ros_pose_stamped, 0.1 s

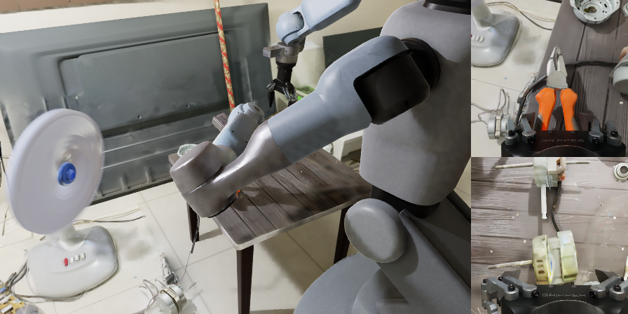R 575 -205 572, 0 10 -100, 99 -16 -2, 103. L 522 135 456, 44 2 -90, 3 -100 0, 64. Camera -285 779 1196, 63 -57 -53, -67 -74 0
right_pose: {position: {x: 0.5749, y: -0.2048, z: 0.5724}, orientation: {x: -0.761, y: -0.647, z: -0.033, w: 0.038}}
right_gripper: {position: 0.1034}
left_pose: {position: {x: 0.5224, y: 0.1354, z: 0.4559}, orientation: {x: -0.974, y: -0.015, z: -0.224, w: 0.004}}
left_gripper: {position: 0.0644}

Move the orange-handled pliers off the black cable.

right_pose: {position: {x: 0.5749, y: -0.2049, z: 0.5722}, orientation: {x: -0.761, y: -0.647, z: -0.032, w: 0.037}}
left_pose: {position: {x: 0.4707, y: 0.1388, z: 0.4573}, orientation: {x: -0.975, y: 0.010, z: -0.222, w: -0.004}}
left_gripper: {position: 0.0231}
